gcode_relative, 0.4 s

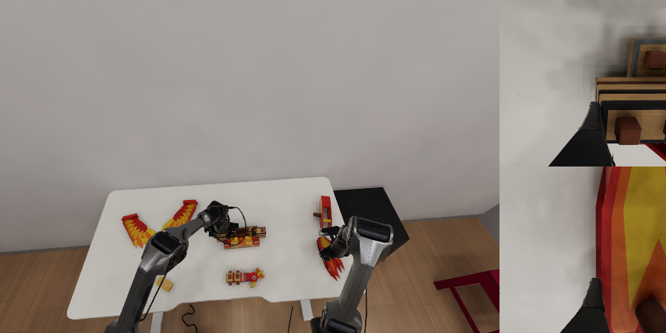R 258 -423 38, 0 0 -100, 12 -99 0, 65. L 385 40 59, 0 1 -100, 1 -100 -1, 63. Camera -61 -56 1073, 63 -4 -77, -8 -100 -1

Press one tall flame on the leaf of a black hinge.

T1 G91 G1 X-1.1 Y0.9 Z9.5 A0.0 B0.0 C0.0 S24.4
T2 G91 G1 X-0.5 Y-0.2 Z2.4 A-0.1 B0.0 C0.0 S77.9
